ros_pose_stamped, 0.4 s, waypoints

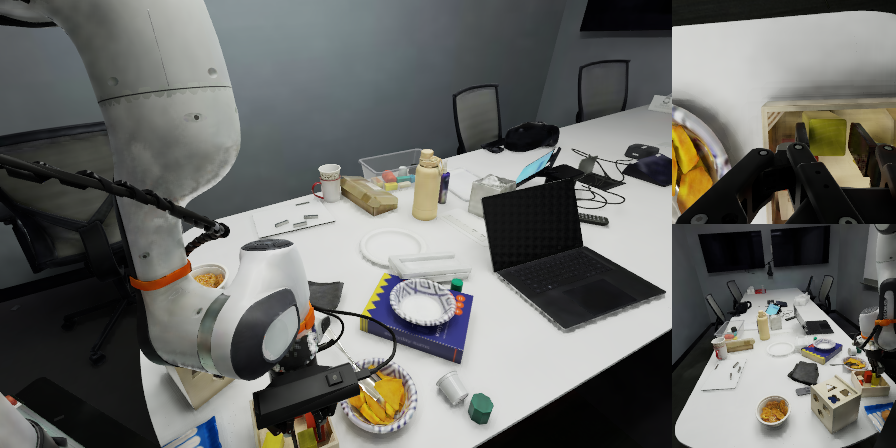R 250 -224 73, -18 -16 -97, -67 74 0, 37. Camera 23 -414 649, 77 38 -52, 42 -91 -5
pose: {position: {x: 0.2500, y: -0.2245, z: 0.0730}, orientation: {x: 0.357, y: -0.926, z: 0.045, w: 0.113}}
gripper: {position: 0.0365}

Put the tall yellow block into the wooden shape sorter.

pose: {position: {x: 0.2471, y: -0.2277, z: 0.0541}, orientation: {x: 0.359, y: -0.925, z: 0.045, w: 0.114}}
gripper: {position: 0.0366}
